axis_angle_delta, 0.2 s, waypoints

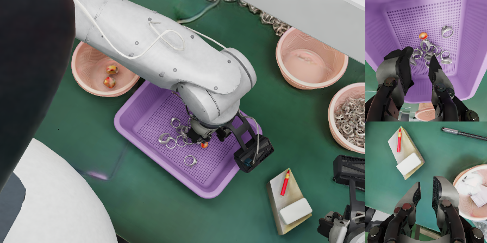R 362 -326 179, 36 21 -91, 50 -86 0, 17. L 364 -47 93, 0 0 -100, -98 17 0, 20. Camera 128 -173 949, 25 20 -95, 63 -78 0

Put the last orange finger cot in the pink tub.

right position: 0.0 0.0 0.0; rotation: 0.21 -0.91 -0.36 0.1; gripper: 1.8
left position: 0.0 0.0 -1.0; rotation: 0.02 -0.01 1.00 1.9; gripper: 2.1
